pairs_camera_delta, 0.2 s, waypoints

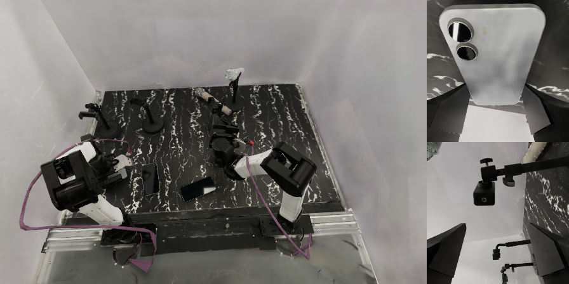R 9 -73 945, 4 -78 62, -14 61 78, 90. L -479 163 977, -1 51 86, 43 78 -46, 71. Camera 928, 0 -53 -85

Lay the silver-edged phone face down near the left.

R: position x=+4 y=-23 z=-4 rotation rx=+1.8 ry=-1.0 rz=+2.6 grip=-1 | L: position x=+5 y=+8 z=+4 rotation rx=-2.2 ry=+2.2 rz=+1.0 grip=-41
